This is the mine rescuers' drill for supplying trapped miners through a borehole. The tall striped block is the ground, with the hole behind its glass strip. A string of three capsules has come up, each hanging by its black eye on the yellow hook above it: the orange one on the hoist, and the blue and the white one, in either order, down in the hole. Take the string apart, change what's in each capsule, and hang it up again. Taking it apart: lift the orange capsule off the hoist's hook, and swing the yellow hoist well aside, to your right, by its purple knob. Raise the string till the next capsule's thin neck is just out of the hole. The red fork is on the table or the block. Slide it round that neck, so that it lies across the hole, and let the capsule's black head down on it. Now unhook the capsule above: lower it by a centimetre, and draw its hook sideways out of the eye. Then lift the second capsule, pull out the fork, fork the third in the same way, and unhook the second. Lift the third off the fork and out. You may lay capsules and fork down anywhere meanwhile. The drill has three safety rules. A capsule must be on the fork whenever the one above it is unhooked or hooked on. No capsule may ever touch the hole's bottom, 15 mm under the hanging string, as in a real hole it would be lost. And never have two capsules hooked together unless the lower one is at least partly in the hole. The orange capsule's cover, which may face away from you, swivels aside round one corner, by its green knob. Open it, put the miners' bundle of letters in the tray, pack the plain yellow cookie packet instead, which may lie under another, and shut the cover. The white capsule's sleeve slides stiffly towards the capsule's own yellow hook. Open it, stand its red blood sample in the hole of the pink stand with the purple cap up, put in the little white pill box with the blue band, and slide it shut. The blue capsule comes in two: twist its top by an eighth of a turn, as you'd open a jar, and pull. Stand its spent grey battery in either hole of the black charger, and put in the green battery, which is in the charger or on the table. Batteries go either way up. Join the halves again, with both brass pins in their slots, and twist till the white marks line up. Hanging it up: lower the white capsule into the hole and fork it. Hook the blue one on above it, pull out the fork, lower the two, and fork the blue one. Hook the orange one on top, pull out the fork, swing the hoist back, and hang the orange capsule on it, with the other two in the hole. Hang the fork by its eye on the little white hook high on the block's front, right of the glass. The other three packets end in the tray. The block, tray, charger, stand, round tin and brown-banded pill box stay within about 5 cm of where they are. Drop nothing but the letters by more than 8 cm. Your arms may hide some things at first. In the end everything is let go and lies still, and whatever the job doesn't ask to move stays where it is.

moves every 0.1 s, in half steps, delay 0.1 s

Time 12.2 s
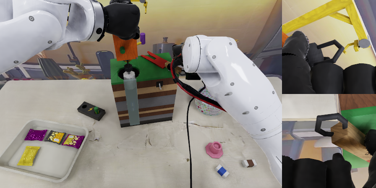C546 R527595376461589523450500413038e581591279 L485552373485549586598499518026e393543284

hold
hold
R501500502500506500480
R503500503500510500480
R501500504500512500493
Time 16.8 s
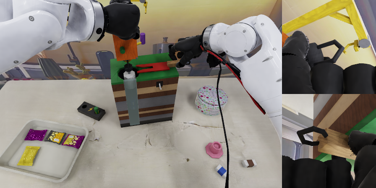C546 R527595379455589492515499401015e585586281 L485552373485549586598499518026e393543284

hold
hold
hold
R475500495
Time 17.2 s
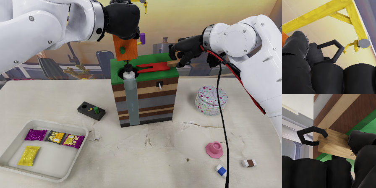C546 R527595379455589492515499401015e585586281 L485552373485549586598499518026e393543284

R451500492498498501490
R431500488
R431498488
R438498488
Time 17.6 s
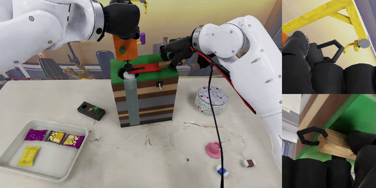C546 R518595378454589492516499401015e581587283 L485552373485549586598499518026e393543284

R449500491
R462502493499498498490
R467504494
R482502497
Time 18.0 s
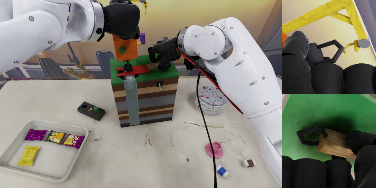C546 R509595376455589491517499401015e577588284 L485552373485549586598499518026e393543284

R493502498
hold
hold
hold
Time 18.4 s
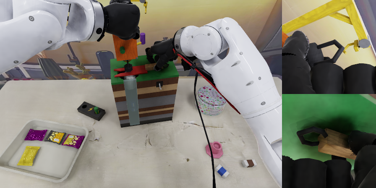C546 R507595376455589491517499402015e576588285 L485552373485549586598499518026e393543284

R500500500500502500519
R500500500500500500519
R497500499500500500512
hold
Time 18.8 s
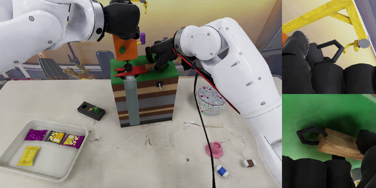C546 R507595376455589491517499401027e576588285 L485552373485549586598499518026e393543284

hold
hold
hold
R515478502 L500510500
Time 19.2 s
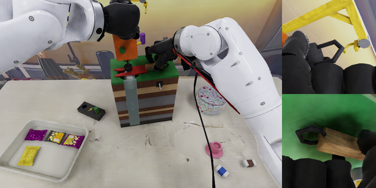C546 R507595376455589491516499401028e576588285 L485552373485549586598499518026e393543284

R531454505 L502518499498498501490
R542446512 L502526499
R542456512 L506526498497500503490
R527478506 L517518501
